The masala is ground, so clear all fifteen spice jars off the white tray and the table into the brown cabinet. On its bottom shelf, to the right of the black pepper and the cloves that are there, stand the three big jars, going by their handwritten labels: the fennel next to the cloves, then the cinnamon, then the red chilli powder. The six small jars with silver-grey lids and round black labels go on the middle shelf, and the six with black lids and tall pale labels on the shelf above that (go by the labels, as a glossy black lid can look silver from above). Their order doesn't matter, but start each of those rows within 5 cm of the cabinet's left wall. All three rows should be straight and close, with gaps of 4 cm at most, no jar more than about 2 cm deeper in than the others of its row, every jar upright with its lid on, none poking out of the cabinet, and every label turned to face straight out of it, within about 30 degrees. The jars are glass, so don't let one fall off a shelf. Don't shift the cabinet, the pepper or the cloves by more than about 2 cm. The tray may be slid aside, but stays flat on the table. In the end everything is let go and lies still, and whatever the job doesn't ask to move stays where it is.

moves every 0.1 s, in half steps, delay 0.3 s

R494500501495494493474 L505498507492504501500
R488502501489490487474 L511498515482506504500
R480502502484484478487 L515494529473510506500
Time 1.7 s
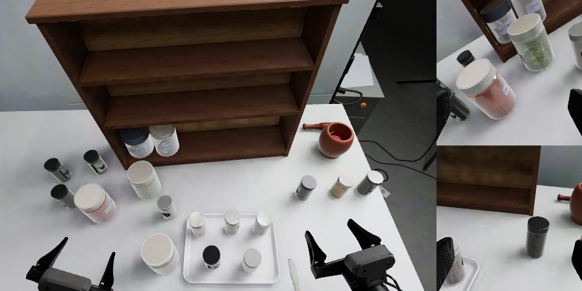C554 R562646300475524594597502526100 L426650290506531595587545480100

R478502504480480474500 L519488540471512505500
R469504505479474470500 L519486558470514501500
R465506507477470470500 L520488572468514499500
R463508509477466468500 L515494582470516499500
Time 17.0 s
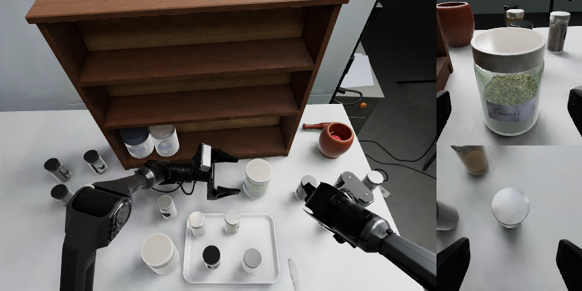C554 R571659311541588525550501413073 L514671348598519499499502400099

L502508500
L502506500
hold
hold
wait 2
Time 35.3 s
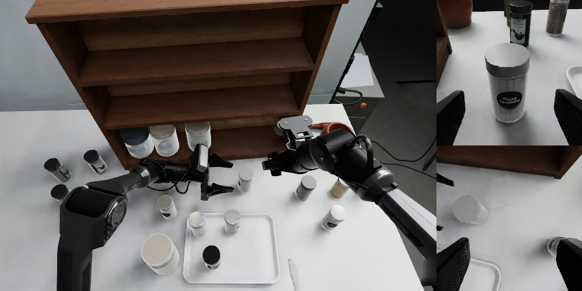C554 R542642340486589544598505521073 L509674348596528499498500400076

R463526467502482498500 L542526500
R451526462506478499500 L548528502
R446524457508474499500 L546522506
R444524455508472499500 L542516506
R444526453508472501500 L536510507
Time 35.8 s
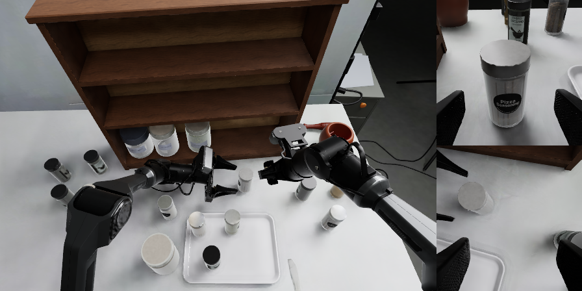C554 R539646335485590541596504527073 L513677347596528497497499400076

R442526451510474503500 L532506507
R442526451510472503500 L526504506502496500485
R440526450510472505500 L524504506502496500485
R440526450510472505500 L516504505502496500487
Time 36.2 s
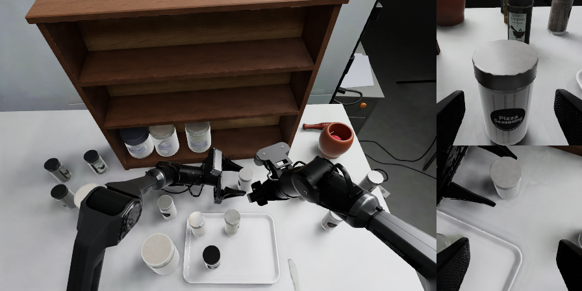C554 R530652326480590539591503541073 L519680347596528497497500400076

R440526450510472505500 L512502505500496502493
R444528455510474505500 L508502505500496502491
R445528461508474505500 L506500505500496500494
R454530476508480503500 L506500503502498500460
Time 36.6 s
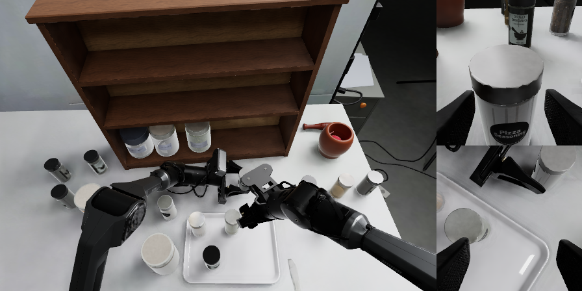C554 R522658317473589537584502555073 L522681348596528497497500400057

R461534488506484501500 L506500505502498500460
R474524498504490500500 L506500503502498500460
R484512501502494502500 L504500502500498500460
R490504501 L502482502500500500460
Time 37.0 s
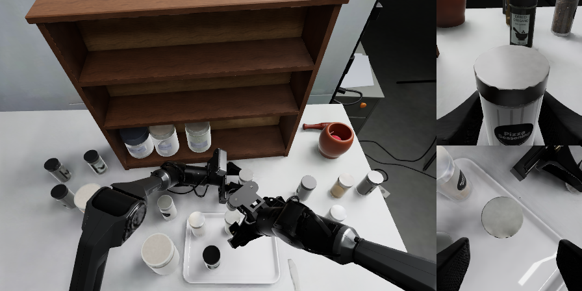C554 R515663310468588536576501565073 L522681348596528498498500400043

R492502501 L500466500
R492502499 L498454504500494502490
R492502501 L495442508502490504490
R494502501 L491436513499482506490
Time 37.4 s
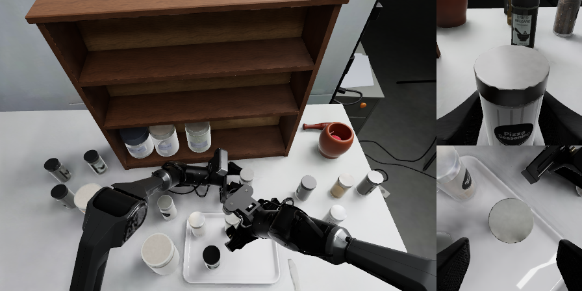C554 R513665310467587536574501568073 L523681348596529499499499400043

R496502500 L486440517497474508490
L482440522495466510490
L478436526495458510490
L474430526495454506490
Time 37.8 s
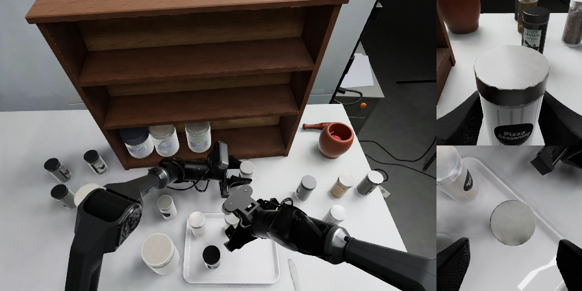C554 R512665310466587536574501568073 L522673351595531506506500400043

L470426523495452506490
L468426519496450504490
L466426517496450502490
L463426515498450502490
